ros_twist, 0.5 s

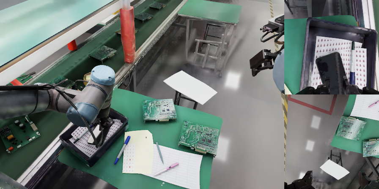R 374 -377 421, 47 -1 -88, 0 100 -1, 88. L 364 183 93, 7 23 -97, 39 89 24, 27. Camera -100 -66 756, 71 9 -70, 12 -99 0

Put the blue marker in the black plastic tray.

right_twist: {linear: {x: 0.000, y: 0.000, z: 0.000}, angular: {x: 0.00, y: 0.00, z: 0.00}}
right_gripper: {position: 0.088}
left_twist: {linear: {x: -0.018, y: -0.134, z: -0.009}, angular: {x: -0.21, y: 0.20, z: 0.19}}
left_gripper: {position: 0.028}
